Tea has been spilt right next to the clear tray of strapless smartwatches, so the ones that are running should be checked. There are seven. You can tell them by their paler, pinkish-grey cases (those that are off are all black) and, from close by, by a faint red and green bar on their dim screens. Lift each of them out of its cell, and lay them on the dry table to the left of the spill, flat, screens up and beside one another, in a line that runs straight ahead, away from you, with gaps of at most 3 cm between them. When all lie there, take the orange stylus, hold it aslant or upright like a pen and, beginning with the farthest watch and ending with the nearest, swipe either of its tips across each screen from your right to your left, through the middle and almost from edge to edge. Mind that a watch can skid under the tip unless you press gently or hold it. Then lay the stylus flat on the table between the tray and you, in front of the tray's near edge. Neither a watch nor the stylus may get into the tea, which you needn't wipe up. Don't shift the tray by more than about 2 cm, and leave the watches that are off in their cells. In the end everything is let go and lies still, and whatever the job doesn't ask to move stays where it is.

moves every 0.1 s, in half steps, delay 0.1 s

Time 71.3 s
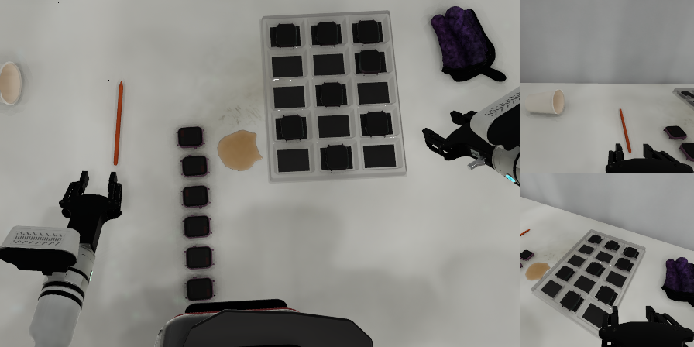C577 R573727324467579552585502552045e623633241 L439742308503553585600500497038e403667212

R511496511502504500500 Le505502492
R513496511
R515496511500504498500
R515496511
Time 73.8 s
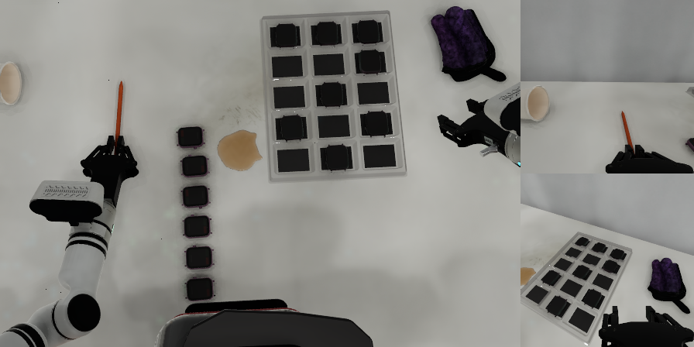C577 R578725328471579554588500547045e623633242 L443754327502551586600500498008e415676230

L502510494496500498495
L502510494496500500495
L502510494496500500495
L502490494
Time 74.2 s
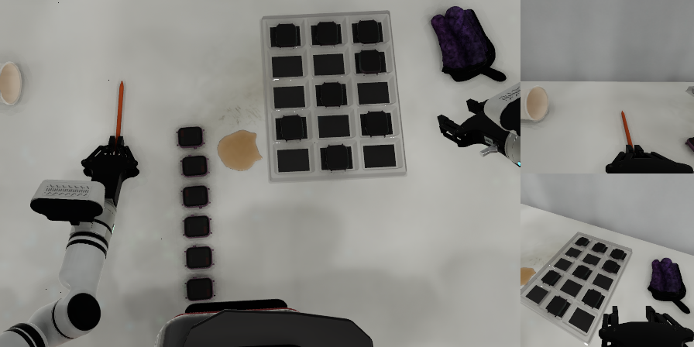C577 R578725328471579554588500547045e623633242 L443754327501551586600501498007e415675229

L502470494
L498446498498508496495
L496438500496518494495
L494452500494528494495
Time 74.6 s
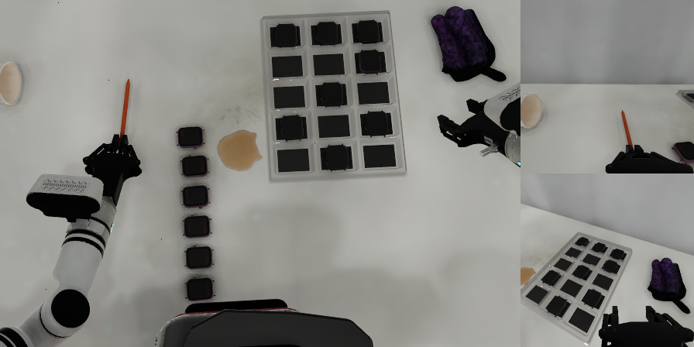C577 R578725328471579554588500547045e623633242 L446747326508554584600498492007e409672227

L496466500492534495495
L498470504492538499495
L502468504492538499495
L504468506494540502495
